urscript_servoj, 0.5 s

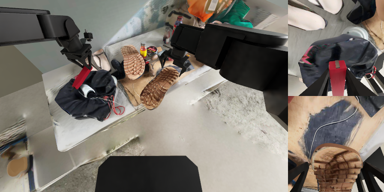R joints -66 4 86 -30 -110 -57 62, 674 -121 49, -14 11 -98, -59 -81 -1, 100. L joints 84 -40 -112 70 108 8 -67, 615 273 143, -13 -12 -98, -29 -94 16, 28. Torso joints 140. Base. Camera 220 23 558, 51 0 -86, 0 -100 0
servoj([-1.1582, 0.0764, 1.5028, -0.5265, -1.9175, -0.9972, 1.0811]) # right
rq_move(0) # right
servoj([1.4588, -0.6924, -1.9542, 1.2240, 1.8911, 0.1309, -1.1688]) # left
rq_move(185) # left
set_torso([0.140])
set_base([0.000, 0.000, 0.0000])

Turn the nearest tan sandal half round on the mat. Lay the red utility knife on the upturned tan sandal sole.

servoj([-1.1892, 0.1157, 1.5150, -0.5653, -1.9133, -1.0094, 1.1091]) # right
rq_move(1) # right
servoj([1.4584, -0.5902, -1.9223, 1.2739, 1.8867, 0.2332, -1.1710]) # left
rq_move(216) # left
set_base([0.000, 0.000, 0.0014])
